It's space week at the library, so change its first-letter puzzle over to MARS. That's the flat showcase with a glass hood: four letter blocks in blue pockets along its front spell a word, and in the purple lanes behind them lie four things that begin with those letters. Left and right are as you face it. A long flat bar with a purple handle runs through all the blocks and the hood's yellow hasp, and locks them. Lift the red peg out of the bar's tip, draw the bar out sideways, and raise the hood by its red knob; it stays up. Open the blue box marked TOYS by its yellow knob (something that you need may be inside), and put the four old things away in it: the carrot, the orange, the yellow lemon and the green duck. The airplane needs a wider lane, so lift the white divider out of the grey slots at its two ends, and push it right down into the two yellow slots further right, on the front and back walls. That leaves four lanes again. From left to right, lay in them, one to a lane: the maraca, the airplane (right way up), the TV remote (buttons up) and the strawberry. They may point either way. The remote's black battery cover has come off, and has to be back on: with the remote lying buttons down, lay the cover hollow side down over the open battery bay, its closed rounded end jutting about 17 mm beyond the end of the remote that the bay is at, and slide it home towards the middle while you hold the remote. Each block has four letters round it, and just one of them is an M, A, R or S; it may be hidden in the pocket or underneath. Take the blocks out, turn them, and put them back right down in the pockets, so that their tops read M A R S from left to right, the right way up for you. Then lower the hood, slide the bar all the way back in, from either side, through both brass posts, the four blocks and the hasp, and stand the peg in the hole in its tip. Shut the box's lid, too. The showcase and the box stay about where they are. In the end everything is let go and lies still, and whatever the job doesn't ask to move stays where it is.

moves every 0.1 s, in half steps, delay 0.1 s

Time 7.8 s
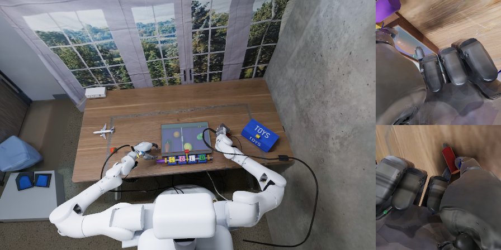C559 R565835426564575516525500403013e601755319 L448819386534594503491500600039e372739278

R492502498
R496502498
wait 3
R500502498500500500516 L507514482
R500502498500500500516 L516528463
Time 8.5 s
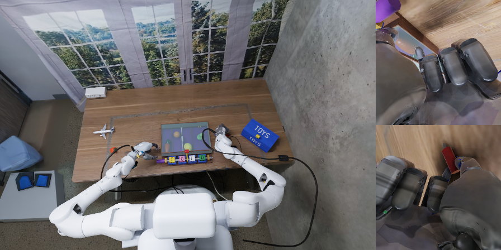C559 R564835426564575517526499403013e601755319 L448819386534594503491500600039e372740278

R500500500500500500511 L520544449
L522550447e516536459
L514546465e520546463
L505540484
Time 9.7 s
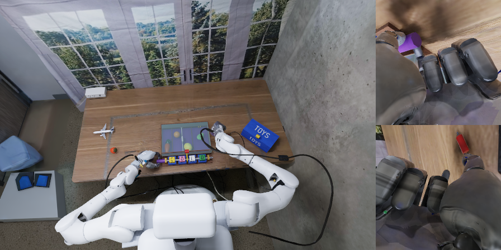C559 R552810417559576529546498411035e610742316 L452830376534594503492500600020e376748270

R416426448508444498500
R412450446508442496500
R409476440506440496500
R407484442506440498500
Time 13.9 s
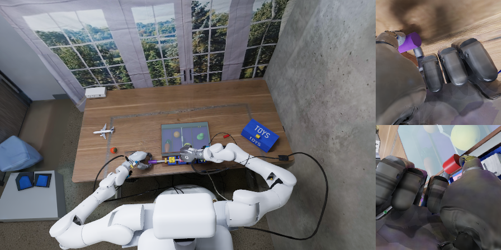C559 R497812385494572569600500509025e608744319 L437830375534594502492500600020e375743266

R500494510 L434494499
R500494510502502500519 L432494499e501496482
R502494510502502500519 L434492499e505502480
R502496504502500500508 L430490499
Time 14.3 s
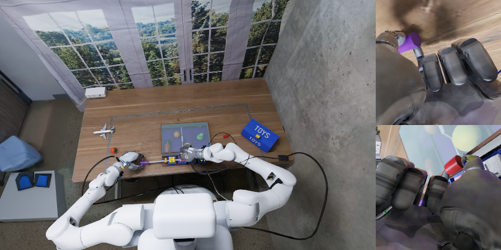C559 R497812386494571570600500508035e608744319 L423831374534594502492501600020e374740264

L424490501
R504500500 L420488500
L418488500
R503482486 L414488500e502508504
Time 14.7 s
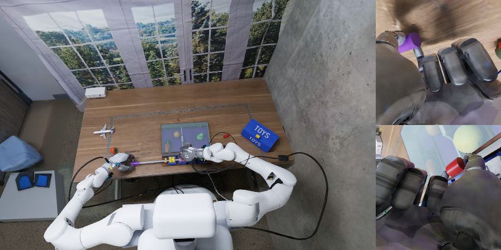C559 R497811387494571570600501508039e608744319 L408831372534594502492501600020e374739263

R503462474 L410488502e502514510
R515456477502502500500 L408484506
R529460485504504498500 L408484506
R562480505504512496500 L408486506
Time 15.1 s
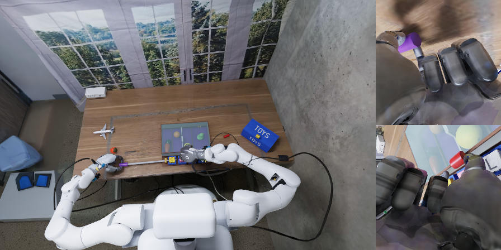C559 R499805383495571571600500507039e611740316 L389830370534594501492502600020e374740266

R587494516506518498500 L406486506
R617502525506524496500 L416486502
R633506526506526494500 L426486501e508528548
R641506528508526494500 L455486478504500502490
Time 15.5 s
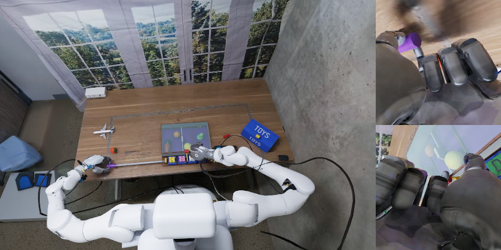C559 R516802387505567574600500493039e619729307 L371830367534594500492502600020e373742274

R643508527508526494500 L476482461506498502490
R647514523506528494500 L492492456
R667514526506534496500e502568370 L502508458500502502490
R701510535508540496500e497590354 L507518484
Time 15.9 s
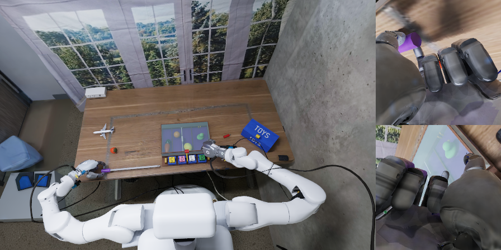C559 R534802392515563576598498482039e622723295 L365830359531595501491501600020e373742272

R738508541510550496500e493590348 L510526500
R768514540508556494500e490570357 L510514510504502496490
R761518532506554494500e489546387 L505500512
R697518521504542498500 L506500508
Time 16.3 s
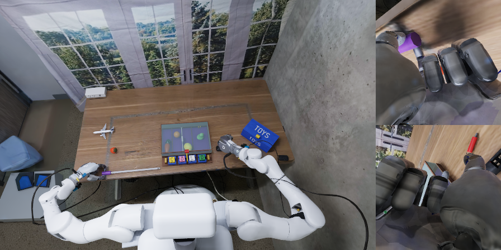C559 R567801401535556575591498459039e621735278 L365834357531595502492501600020e374744273

R639508522506528500500 L506500504
R633502528508528498500 L506500502
R627502528508526498500 L506500502
R597502522506520498500 L506500502
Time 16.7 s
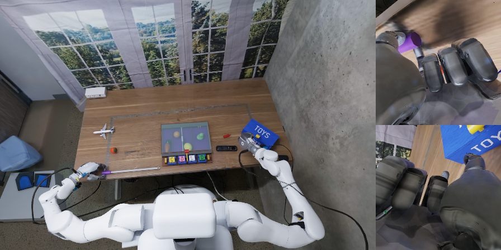C559 R600803407552551568579499439039e620739270 L365834358532595502492500600020e374745273

R573500517504516498500 L506500500
R536500510502508500500 L504500500
R514502503
hold
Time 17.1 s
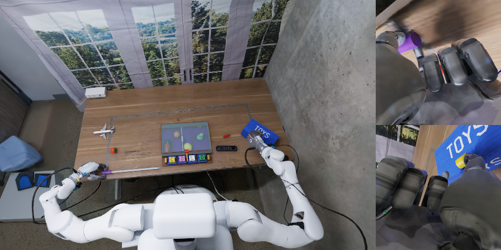C559 R610802409557550565575500434039e619740270 L365834358532595502492500600020e374745274

hold
hold
R510522506
R517544513
R521546515
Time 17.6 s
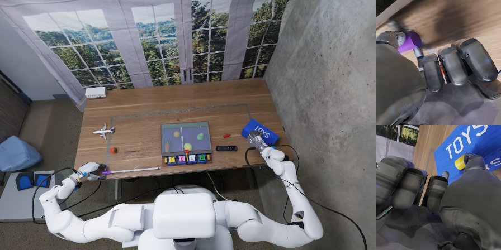C559 R611806411557550565575501434039e619741271 L366834358532595502492500600020e374745274

R517534517
R509514514500500500495
R504504506500500500495
R500498502500498500491
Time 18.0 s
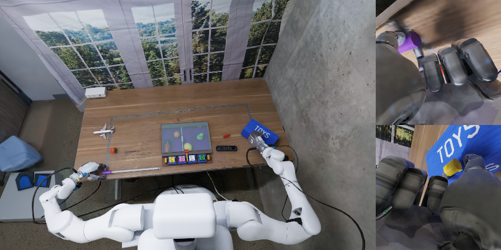C559 R614810413557550565575501434037e619742274 L366834358532595502492500600020e374745274

R500500500500500500491
R502500500500500500491
R502500500500500500491
R502500500500500500491
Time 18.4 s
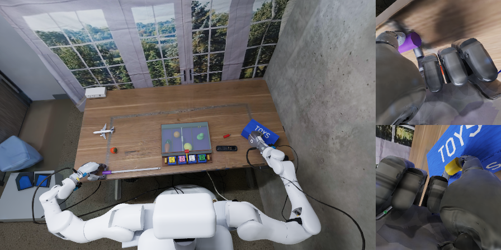C559 R613810413557551565575501434023e619742274 L366834358532595502492500600020e374745274

R502500500500500498491
R502500500500500500495
R502500500500500500495
R502500500500500500495
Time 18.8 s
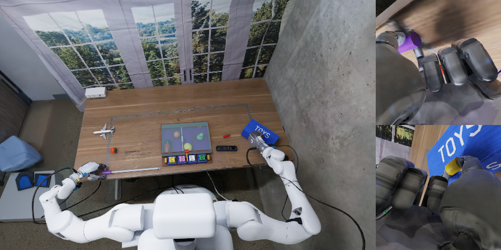C559 R613810413557551565575501434023e619741275 L366834358532595502492500600020e374745274

R502500500500500500505
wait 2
R504484504496500502500 L500500500500500500521
R508470508492500506500 L500500500500500500521
R511456515490500508500 L500500500500500500515
R513450519490500510500 L500494506
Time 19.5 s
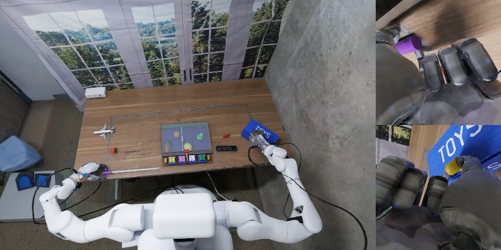C559 R614808413555556562575500434023e620739277 L366835357532595501493501600034e374745274

R517450523492500510500 L500494506
R519452527492500508500 L500496504
R521454529492500508500 L500496502
R523458531492500508500e500482550
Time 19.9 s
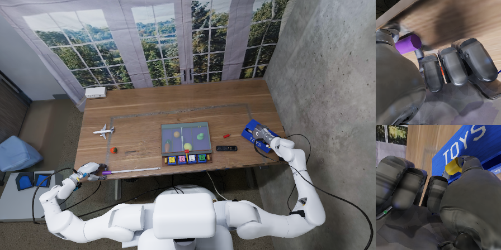C559 R617799417550565557575500434022e622732285 L366834357532595502492501600035e374744273

R525462531490500510500e497488556 L502476502
R524464535492500510500 L502456502
R530462541492502508500 L514456499504504504500
R528468539492500510500 L526466493504508508500
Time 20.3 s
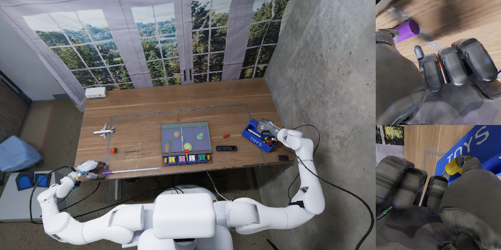C559 R621795421546572552575500434022e621729295 L366828359532595504492499600035e373741270

R530470539492500510500e482508577 L558476499509518514500
R530472541492502510500e476510585 L582482508515524519500
R522476545491502512500 L611478515523530523500
R518478547491500512500 L625472522527534527500e519512433
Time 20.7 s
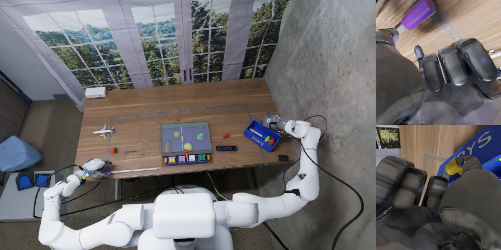C559 R628791426541579546575499434022e618728310 L378825359520598508506491599035e373735261

R516486545491500512500 L637464526529536527500
R512490541489500512500 L637464528529536527500
R501494526494500508500 L641468524529536527500
R489496514 L641472522529536527500
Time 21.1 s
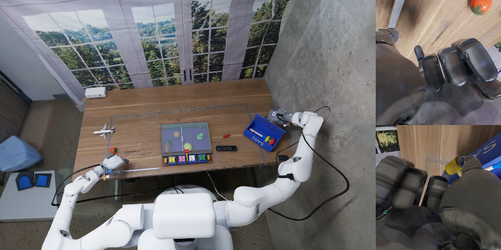C559 R634789433536584541575500434022e612723326 L402820364502597523534478591035e376738252

R486500505 L643474521527536527500
R486500505 L643474521527538527500
R486500505 L645472521527538527500
R486500503e502490500 L643474519527538527500
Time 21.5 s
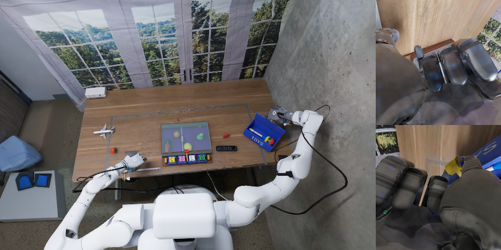C559 R634789434536584540575500433022e611721328 L428816369489590543561472574035e377740253

R488500503e502488500 L643476517527538527500
L643476517525538527500
L645476517525538527505
L643476519527538529505e516564595
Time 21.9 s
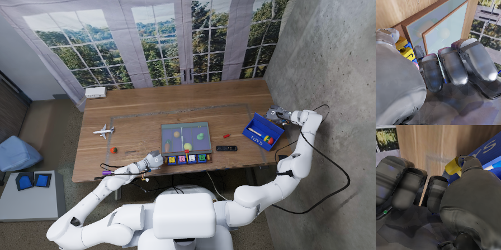C559 R632789434535584541576500434022e611720328 L455812373483576562583477551036e375743267

L643474519527538527500e538594594
L649468521527540525500
L635470520525536525500
L623472518521532523500
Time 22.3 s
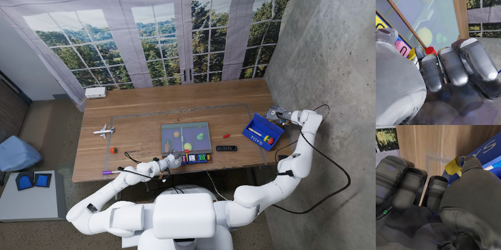C559 R632789434535584541575500434022e611720328 L480809377486560579596491525038e382758285

L594478512515526517500
L566484511512518511500
L530496507506508506500
L512500501
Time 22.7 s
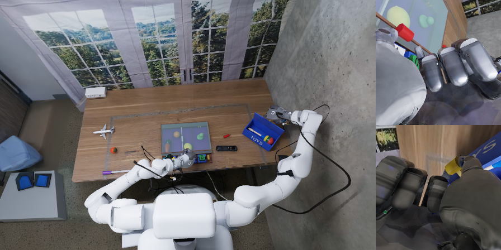C559 R632789434535584541575500434022e611720328 L497805380492550586600499509038e392767299

hold
hold
hold
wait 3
R504502504502500498500
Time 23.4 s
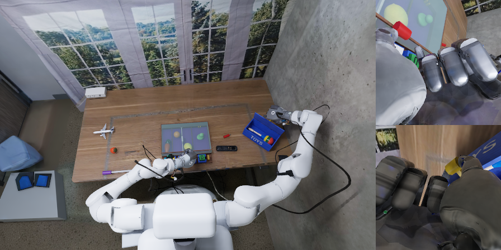C559 R632789434535584541575500434022e611720328 L497805380493550586600500508039e393768300

R508506508504500496500
R509506512506500494500
R509506512508500492500
R504506504504500496500
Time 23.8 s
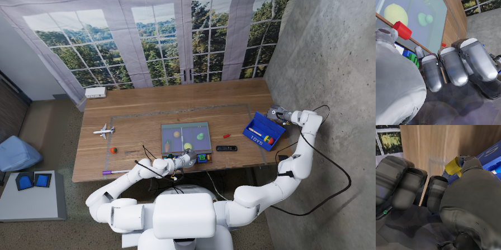C559 R634789437538581544575501434022e612721327 L497805380493550586600500508039e393768300

R498506498
R496506498
R496506498
R496506498
R496506498
R496506498
R496506498
R496504498
R498504498
R498504498
R498504498
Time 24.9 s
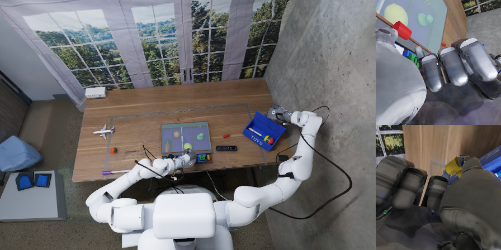C559 R635789437539580545575501434022e613722326 L497805380493550586600500508039e393768300

R498504498
R498504498
R498504498
R498504498
R498504498
R500504502502500498500 L499516516
R504504504504500494500 L497534532
R504506504506498494500 L494538534
R504506504506498494500 L497532526
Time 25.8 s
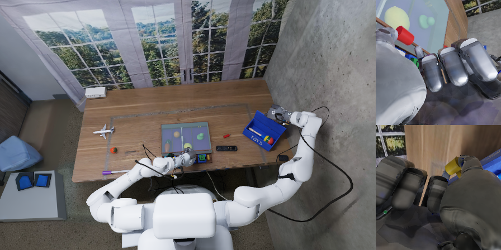C559 R636789438541578547575501434022e613722325 L497809384493550586600500508039e393768301

R504506504504500494500 L499516514500500500495
R506506504504500494500 L500504504500500500495
R506506504 L502498500500500500491
R506506500 L502498500500500500491
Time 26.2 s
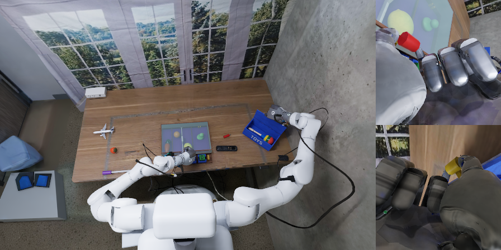C559 R636789439542576550575501434022e614724322 L497812386493550586600500508034e394769301

R504506498 L502500500500500500491
R504506498 L500500500500500500491
R504506498 L500500500500500500491
R504506498 L500500500500500500495
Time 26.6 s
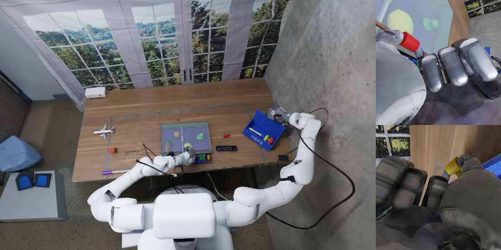C559 R636789439543575550575502434022e614724322 L497812386492550586600500508025e394769301

R504506498 L500500500500500500495
R504506498 L500500500500500500495
R504506498 L500500500500500500505
R504506498
R504506498
R504506498
R504506498
R504506498
R504506498
R504506498
R504506498
R504506498
R504506498
R504506498500500498521 L500478508498500500500
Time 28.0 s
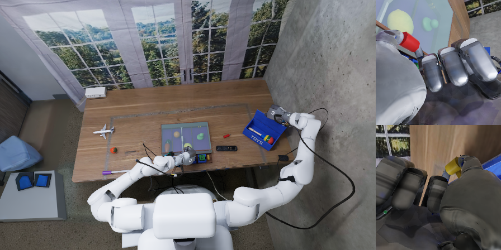C559 R636789439543575550575502434022e614724322 L497812386492550586600500508025e394768303

R504506498500500498521 L499458516494500500500
R502504498498500498510 L499434530496500498500
R502494502 L500420542496500496500
R500490506 L500416548496500498500
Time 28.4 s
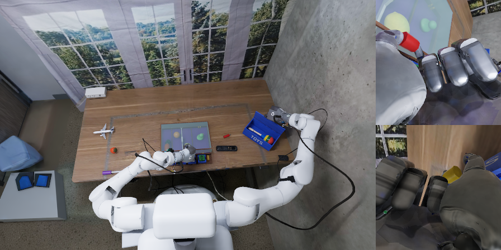C559 R637791438544576549575499434037e614724322 L496805389493557582600501508025e396767309

R500492506 L500414554498500498500
R500492504 L499418560498498496500
R500494502 L497420564498498496500
R492478494 L497422570498498496500e507448572
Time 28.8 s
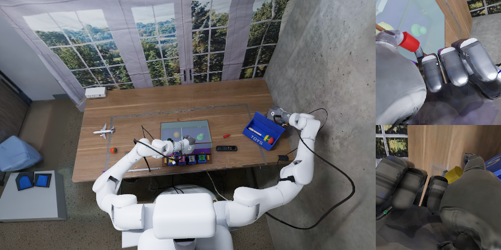C559 R637791439544575549575500434037e615724321 L496795395493561579600502507025e399763320

R487460485 L495426572496498498500e503440572
R487456475500504498510 L495434574496496498500
R487462467496510496510 L495438576496496498500
R486480457490526492523 L495446576494498498500
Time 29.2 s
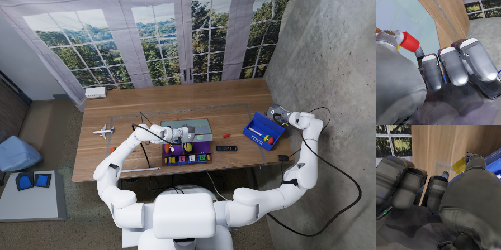C559 R633783436545575548573500432044e617723317 L495784406494566575600501507025e400753332

R486494451487538487520 L492450578494498500500e507428558
R483506439483546483513e506540458 L492456578494496500500e508422554
R481510433481550483506e497552472 L490462580494496500500
R471516431481556485500e491560482 L490468582494496500500
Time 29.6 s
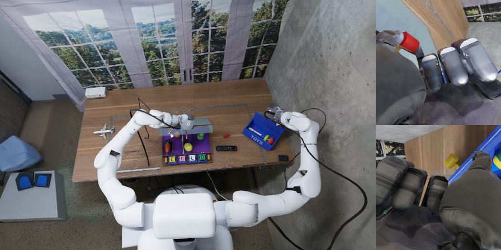C559 R631780428560574529553490416067e619725309 L495776419495570571600500507024e404741343

R467524426479560485500e486558493 L490472580494498500500
R465550430479554487500e484556499 L490480578492498500500e526422541
R463572440482544489500 L491484576490498500500e530414539
R466596460486528493500 L490490578492498502500
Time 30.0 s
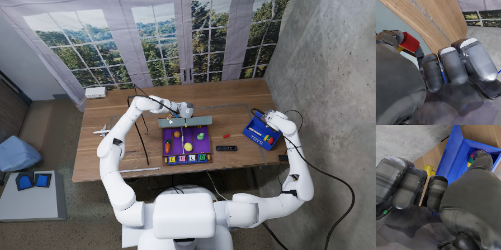C559 R628787415573568491512474404068e616736308 L493771435496575566600500507024e412727352

R475608473490522496500 L490494578492496502500
R481592479492516498500e490524502 L491498570492496500500
R483572483494510500500e496508500 L491500562492498500500e567426525
R498532490 L494500536e541450514
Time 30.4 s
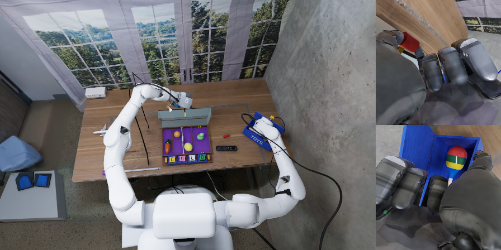C559 R624803412572566479501470405068e613743309 L492771448496578562600500507024e420716358

R502510496 L495498514
L498498506
L498498504
L498498504
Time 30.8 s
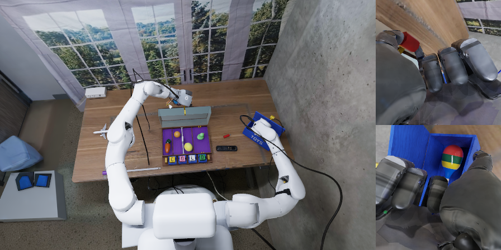C559 R624805411572566478499469405068e613743309 L492771450495579561600500508024e425710360

L498498504
L498498504
L498498504
L498498504
L498498504
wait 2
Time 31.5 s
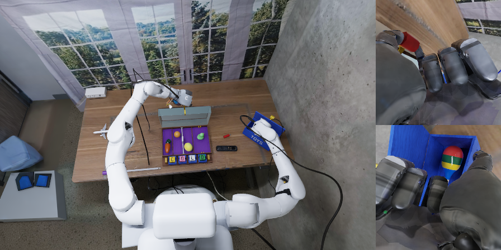C559 R624806411572566478499469405068e613743309 L492771450495579561600500508024e425710360

hold
R512510511500498504494 L498498502500500500521
R521522523500496510494 L498498500500500500521
R529522527499496512492 L500502498500500500510
R527520529501496512495 L506506492
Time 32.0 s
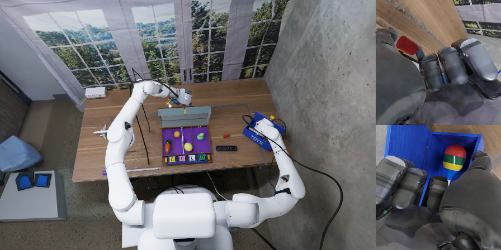C559 R627809413570568479503469405063e613742310 L491770452494578562600500509039e425710360

R519510523502498508500 L506506492
R513502517 L504504494
R505498516 L502502496
R505498516 Le496488500
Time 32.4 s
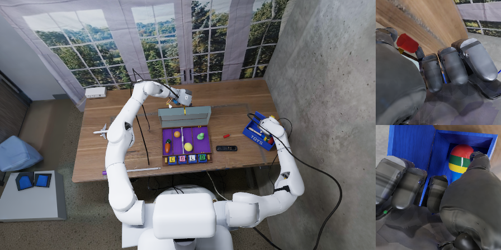C559 R632811417567571480505469405059e612741313 L492770451495579562600500508039e425710360

R505498516 L501482488e484482497
R505500516 L493462482
R500500510 L493448470498494496500
R496502506 L490446465496490492500
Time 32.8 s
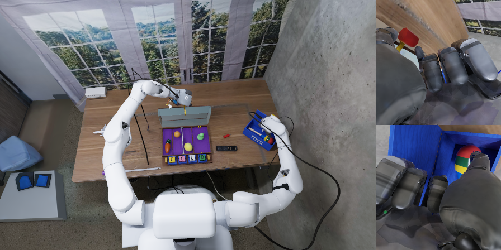C559 R634811420567571481505470405059e612741316 L491766448494579561600500509039e420709358

R490496490 L466460452491476484500
R485494473 L453468440485466475500e386546447
R491494480 L435482433483458471500e371550422
R498498492 L429494429481454473500
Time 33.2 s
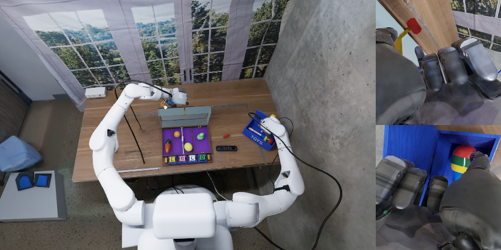C559 R632810417567571481505469405059e613741314 L482755437495585552593485534039e401716348

L434504419479456473500
R498496502e504490498 L438504417479456471500
R498496502e504490498 L438506417479456469500
R498496502 L438510417479454469500
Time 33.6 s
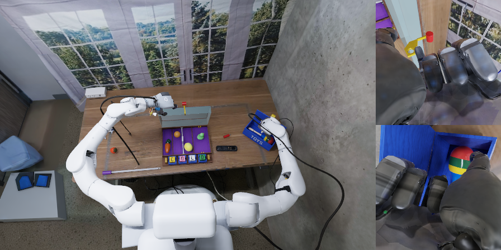C559 R632810416567571480505469405059e613740313 L470754424498592540575475561039e382721329

R496498502 L438512417479454471500
L438514417477456471500
L438514417477456471500
L434514421477454471500
